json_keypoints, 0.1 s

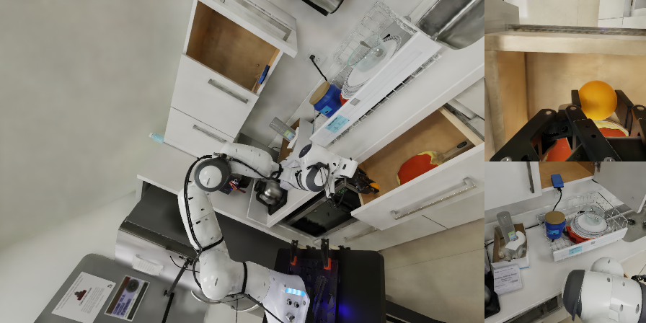R 470 -225 -89, -1 0 -100, 96 30 -1, 39. Camera -12 -768 574, 50 85 -16, 30 -35 -89
{"arm": {"points": [470.3, -224.9, 31.5, 441.4, -233.8, -88.3, 497.8, -216.4, -88.7]}}

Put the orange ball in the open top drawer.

{"arm": {"points": [473.7, -222.7, -11.2, 445.5, -230.4, -131.2, 502.3, -214.4, -131.1]}}
